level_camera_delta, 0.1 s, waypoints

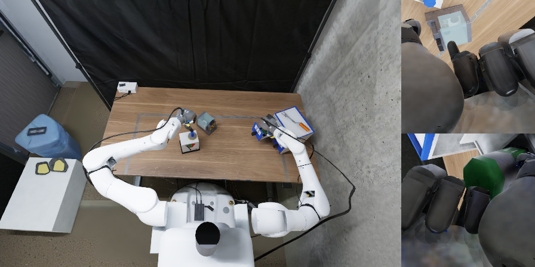R 437 1147 656, 52 81 28, 36 9 -93, 46, tips -62 -138 229, -59 -196 229, -27 -140 130, -8 -146 122, 9 -152 116. L -39 1063 618, 0 100 -1, 11 1 99, 43, tips -63 146 219, -64 199 219, -28 152 127, -8 157 118, 9 162 111. Camera 1314, 1 88 47, 100 -1 0

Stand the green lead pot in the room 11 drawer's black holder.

R499505500499500502454i500500500 L500500500501500499501t500501500i501498500
